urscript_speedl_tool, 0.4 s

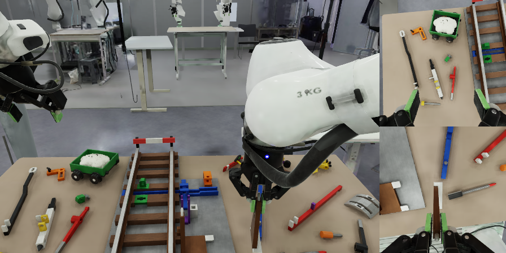R 143 415 471, -1 100 0, 99 1 -12, 11. L -333 248 563, 1 89 45, 100 0 -2, 82. Camera 557, 0 43 90, 100 1 0

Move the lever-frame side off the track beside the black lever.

speedl(in_tool([0.020, 0.141, -0.003, -0.01, 0.01, 0.31]), a=5) # right
rq_move(255) # right
speedl(in_tool([0.000, 0.000, 0.000, 0.00, 0.00, 0.00]), a=5) # left
rq_move(1) # left
